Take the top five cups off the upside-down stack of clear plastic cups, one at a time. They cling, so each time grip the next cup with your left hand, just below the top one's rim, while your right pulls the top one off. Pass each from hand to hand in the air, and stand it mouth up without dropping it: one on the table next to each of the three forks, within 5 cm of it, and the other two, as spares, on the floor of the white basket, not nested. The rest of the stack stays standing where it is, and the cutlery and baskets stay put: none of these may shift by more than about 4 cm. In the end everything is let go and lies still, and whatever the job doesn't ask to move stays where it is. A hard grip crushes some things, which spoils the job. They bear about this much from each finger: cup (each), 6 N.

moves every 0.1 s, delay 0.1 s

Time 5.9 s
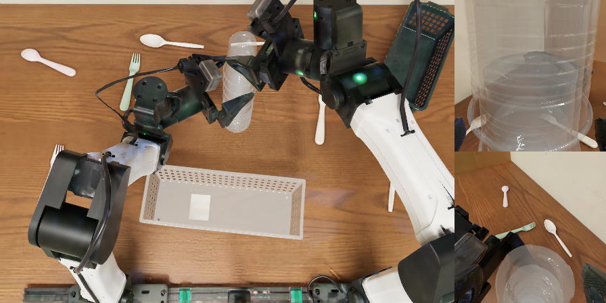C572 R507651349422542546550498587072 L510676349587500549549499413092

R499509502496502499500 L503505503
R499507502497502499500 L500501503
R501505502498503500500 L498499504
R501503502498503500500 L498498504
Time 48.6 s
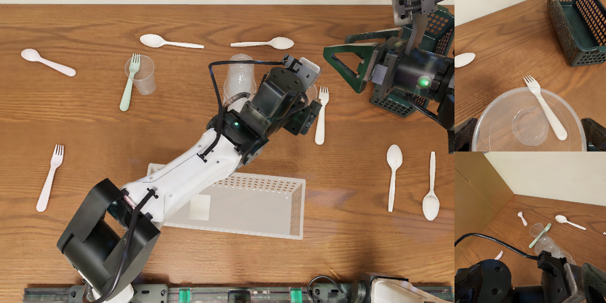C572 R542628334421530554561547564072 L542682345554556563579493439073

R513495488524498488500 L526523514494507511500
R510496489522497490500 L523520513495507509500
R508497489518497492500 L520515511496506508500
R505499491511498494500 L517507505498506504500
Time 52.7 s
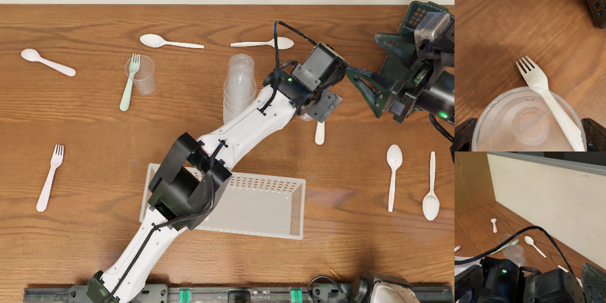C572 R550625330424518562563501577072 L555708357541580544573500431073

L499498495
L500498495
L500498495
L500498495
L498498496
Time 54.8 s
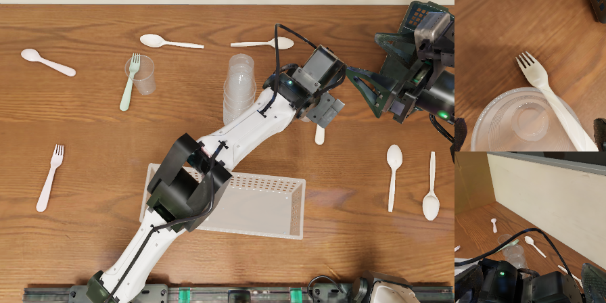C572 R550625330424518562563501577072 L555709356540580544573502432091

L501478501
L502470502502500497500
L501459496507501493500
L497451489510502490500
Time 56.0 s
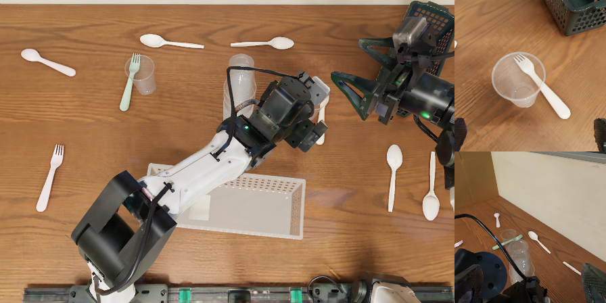C572 R545631331423522559561502579072 L543691339556561556570503428091

R487519512499500496500 L481498479504507494500
R487519511499500496500 L477499483504507494500
R486519511499499496500 L472499485505507492500
R483523512499498495500 L465500481505508492500
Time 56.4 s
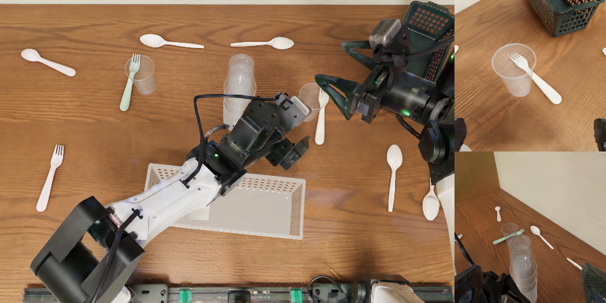C572 R540636333422525557560502580072 L535689330564551557566503425091

R487520510499499496500 L476499485503507494500
R486519510499499496500 L476499486503508494500
R484519510499499495500 L472499486504509492500
R481523512499499495500 L464499485504510491500
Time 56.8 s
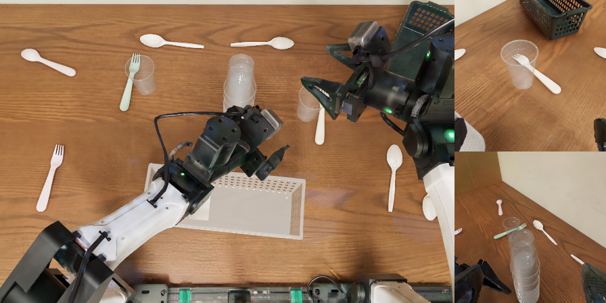C572 R536642335422529555558502581072 L524687325570542558563502422091

R486520510499499496500 L476500487503509493500
R486520510499500496500 L477502494503511493500
R484520510499499495500 L473505501503512492500
R481524511498498495500 L464509504503513491500
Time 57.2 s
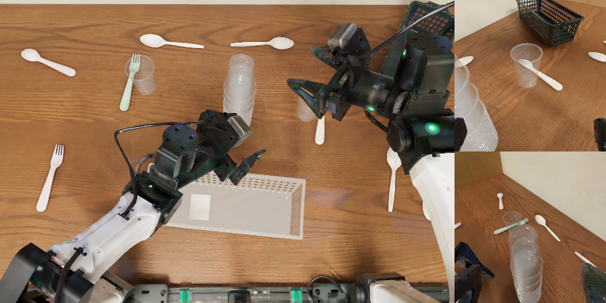C572 R531647337422533553557502582072 L513685324576531557559502420091

R486520510499499496500 L479510498501513494500
R486519510499499496500 L486518504499515495500
R484519509499499496500 L488520515500515493500
R481522510499498495500 L483522524500514492500
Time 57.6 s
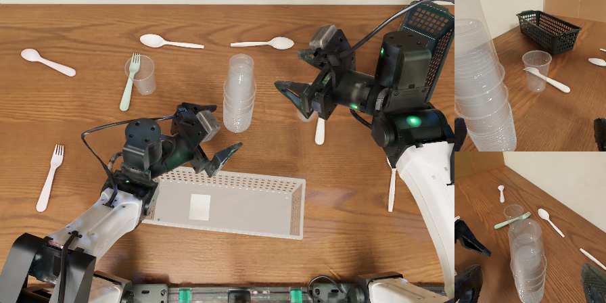C572 R527653339422537551555502583072 L503685327582521553554502416091

R485518509500499496500 L489515519500513493500
R487515508500499496500 L494508518501513493500
R488513507500499497500 L497506518501512493500
R488513507500499497500 L497509520500510494500
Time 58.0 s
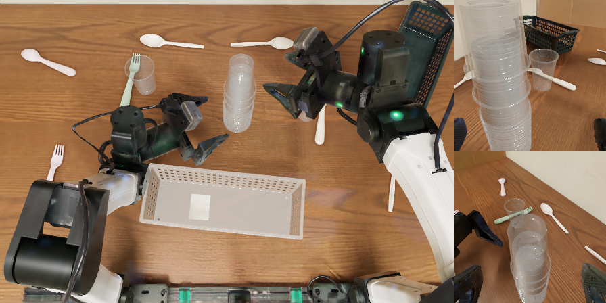C572 R523659341422540548554503584072 L498690335588513545545502411091

R489511507501499497500 L497510516499509495500
R490509506501499497500 L497509514498507495500
R490507505 L496508513498506496500
R491506505 L496509512497505496500
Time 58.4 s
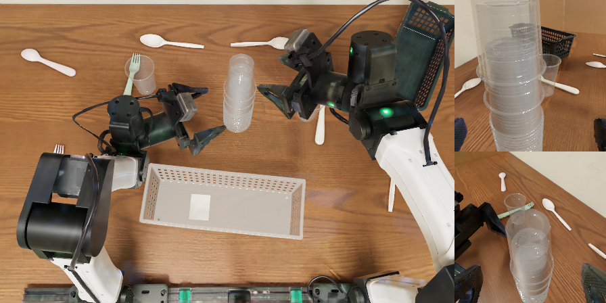C572 R521662342423542548554503584072 L497691339591510541541502409091

R491504505 L496509512498505496500
R492506505501499498500 L496510512497505497500
R492507504 L495511511497504497500
R492505504 L495509509497503498500
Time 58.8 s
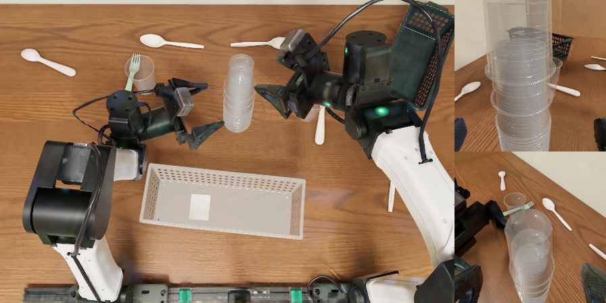C572 R520663343423543547553502585072 L497691342592507538538502407091

R493503503 L496510507497503498500
R494501503 L497509506497502498500
R494501503 L497510506497502499500
R494501503 L497509505497502499500
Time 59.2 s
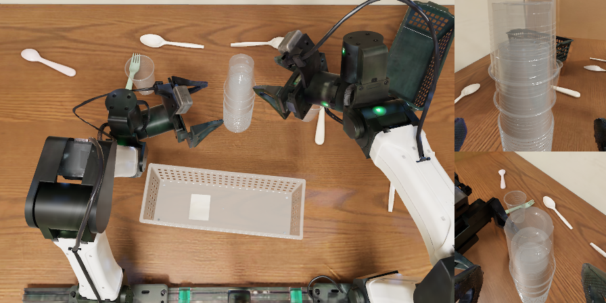C572 R519664343423543547553502585072 L497691343593505536536501407091

R494501503 L497509505497501499500
R496501503 L497508503497501499500
R498499503 L498504502
R499497502
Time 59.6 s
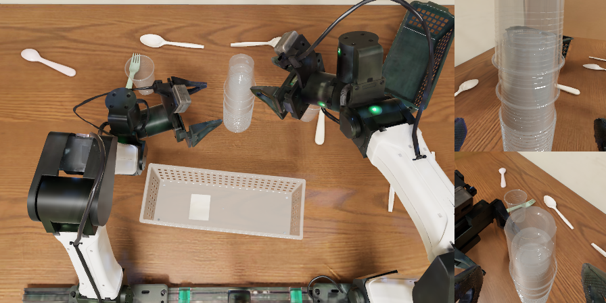C572 R518665343423544547553502585072 L496694344593506535536498407091

R499496501
R499496501
R499496501
R500496501
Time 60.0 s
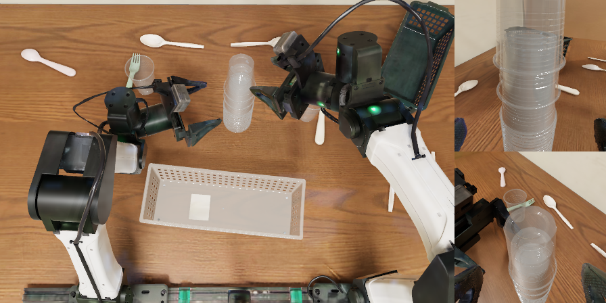C572 R518665343423544547553501585072 L496694344594505535535498406091

R500497501
R500498501
hold
hold
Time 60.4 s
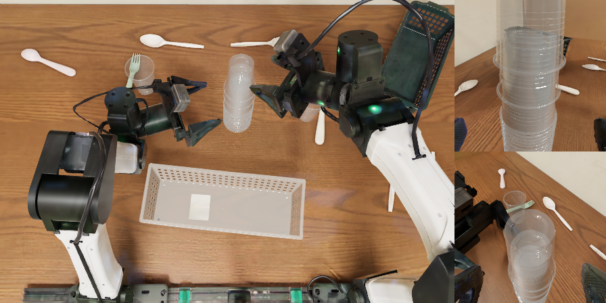C572 R518664343423544547553501585072 L496694344594505535535498406091

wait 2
R495499506501500500500 L506497507502499500500
R490498512503501500500 L512495513503497500500
R485502513 L519496514502498500500
R483507511 L525499511
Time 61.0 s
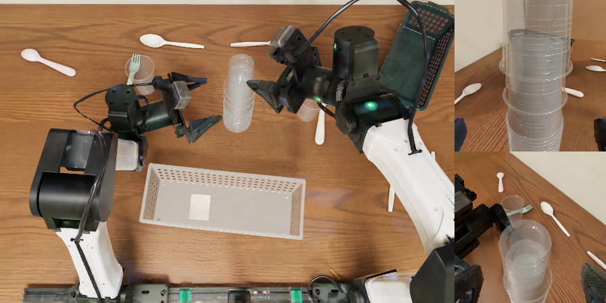C572 R516663346423542548552498585072 L497692346593504535535501406091

R484510510 L527502509
R486509510 L525504508498498501500
R491507507498502501500 L518504507497498501500
R492506506498502501500 L515503506498498500500
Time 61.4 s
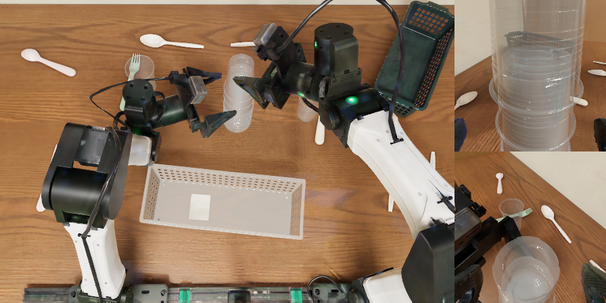C572 R510666349423542548551496586072 L504692349594504534534501406091

R493506504497502501500 L514503505
R493507504497502501500 L514503504
R494506504497502501500 L514502503
R496506502496501501500 L512502502
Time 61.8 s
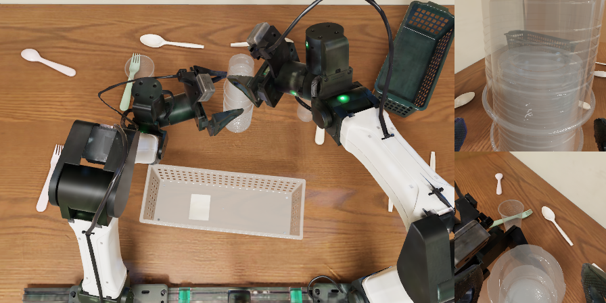C572 R507668351423542548551496586072 L508693350594505535535500406091

R497507499496501500500 L511504499498500501500
R497509497495500500500 L511505497
R497508497495500500500 L509504497
R499507498496501501500 L507503498
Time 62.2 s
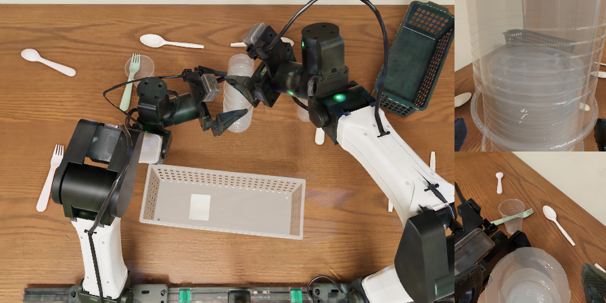C572 R506669351423542547551497586072 L510694350594505534535499406091

R499505498496501501500 L505503499
R500504497497501501500 L505503499
R500504497497501501500 L505503499
R500504497497501501500 L504503499
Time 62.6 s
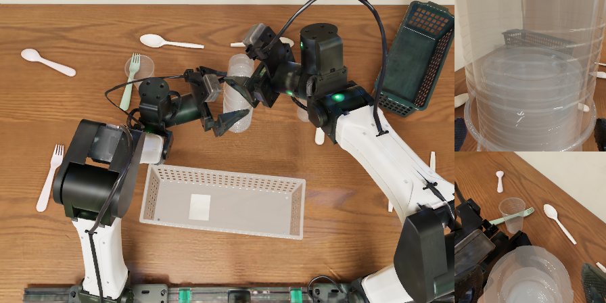C572 R506670351423543547551498586072 L511694350594505534535499406091

R500504498497500500500 L502502499
R500504498 L500502500
R500504498
R500503498
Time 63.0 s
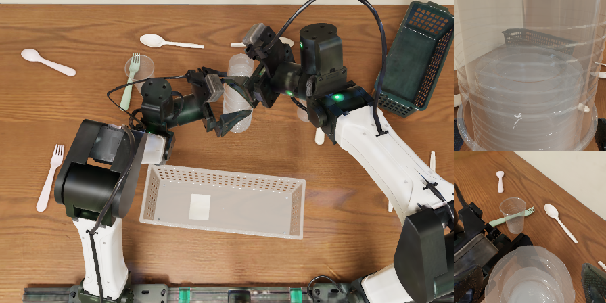C572 R506670351423543547552499586072 L512694350593506535535499406091

R500503498
R500503499
R500502499
hold
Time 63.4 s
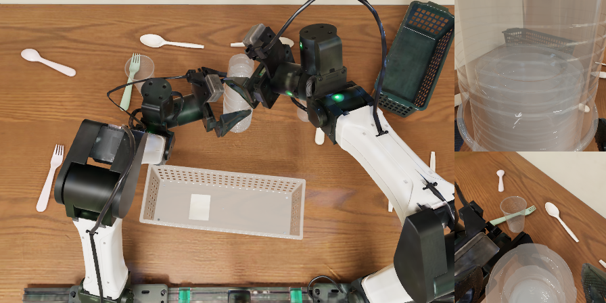C572 R506670350423544547552500586072 L512694350593506535535499406091

hold
R500501499500500500481 L500501499500501500480
R500501500500500500481 L500501499500501500480
R500501500500500500491 L500501499500501500490
hold
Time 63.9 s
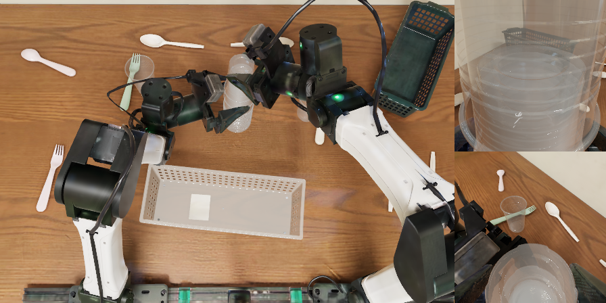C572 R506670350423544546552500586054 L512695350593506535535499406072

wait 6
R500495501
R499489502501500501500
R499476503502500501500
R499465503503500501500
R498451503505500502500
R498442503506500503500
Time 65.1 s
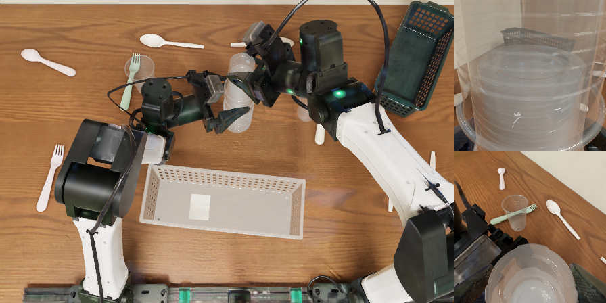C572 R506668350423546545552502586054 L512695349594506534534499406072

R499445502500502505500 L500500501500499500518
R500450501494504508500 L500500501500499500518
R500460501488505510500 L485497496500499500509
R500470501484506511500 L471494491
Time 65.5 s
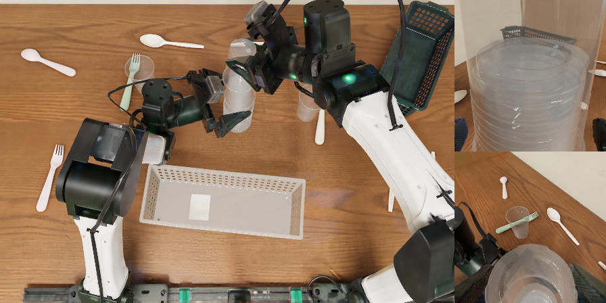C572 R506657350423546545554508584054 L512696349594507534534498406089

R499479502488504510500 L472494489
R499484502485505510500 L477478485503496496500
R501484502482506511500 L484462481505494493500
R502481502479507512500 L487455479502491490500
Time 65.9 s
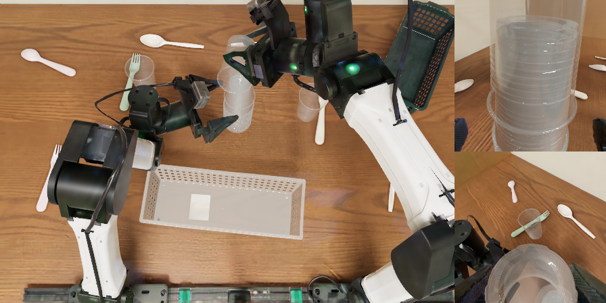C572 R505654349422548540556526578054 L505696346593505537537498407089

R504481503478508513500 L487455483499487489500
R505481503478508513500 L488456485498485488500
R505481502478508513500 L490456486497483487500
R505482501478508513500 L492455487498483487500
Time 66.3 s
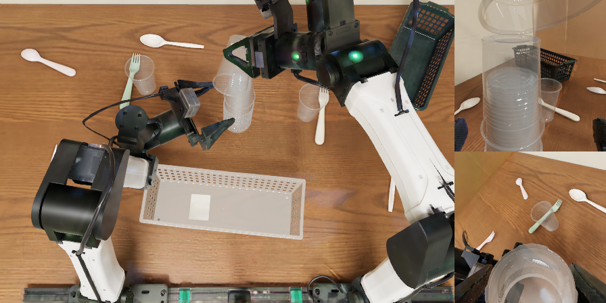C572 R505653349420550534559550564054 L502684340589496545545497411089

R506483501477508513500 L493455487498483486500
R506484501477508514500 L491455487499482486500
R506484501477508514500 L491455487499482486500
R506485500476508513500 L490455487499482486500
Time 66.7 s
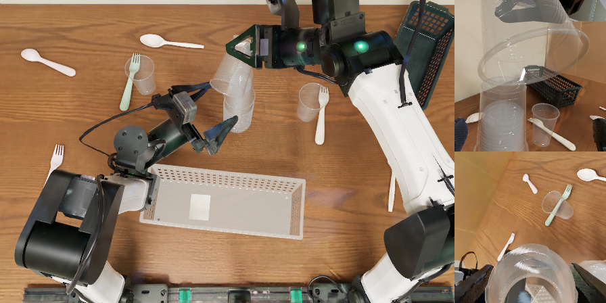C572 R506652348418550528557570544054 L502672335581487557556490418089

R506484500477508513500 L489457487499482486500
R506484500477508513500 L488459487500481486500
R506485500478507512500 L487463488500482486500
R505485501484506510500 L487472492499485489500
